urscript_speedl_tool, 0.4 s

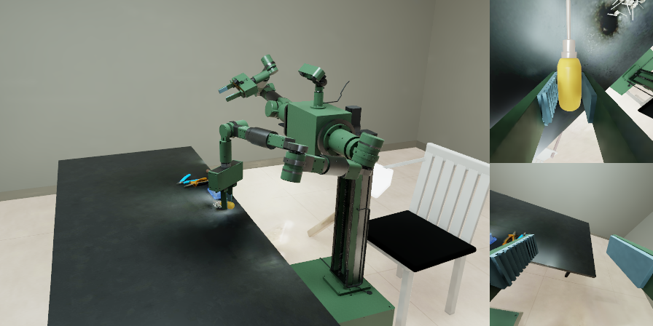R -100 456 2250, -87 36 -33, -44 -27 86, 86. L -67 724 1535, 1 100 -1, 57 0 82, 25. Camera 785, 0 34 94, 100 0 0

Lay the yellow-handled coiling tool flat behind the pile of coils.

speedl(in_tool([0.000, 0.000, 0.000, 0.00, 0.00, 0.00]), a=5) # right
rq_move(0) # right
speedl(in_tool([0.160, -0.001, 0.002, -0.01, 0.00, -1.37]), a=5) # left
rq_move(255) # left
